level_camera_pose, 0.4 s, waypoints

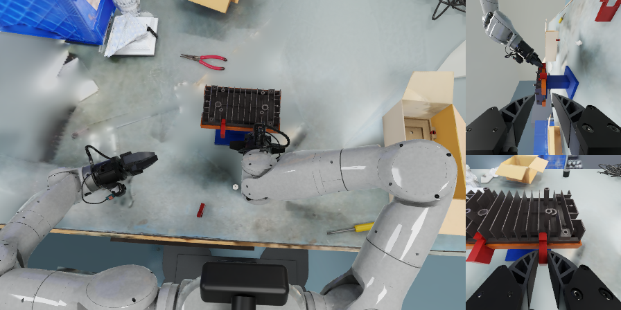R 71 872 339, 6 71 71, 100 0 -8, 12. L -236 877 279, 94 0 35, 0 100 0, 40. Camera 1038, 0 95 31, 100 0 0
R518718335506571571600500492012 L441719320594500535500600500040

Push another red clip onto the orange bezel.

R518718336506571570600500492000 L441719320594500535501600500040
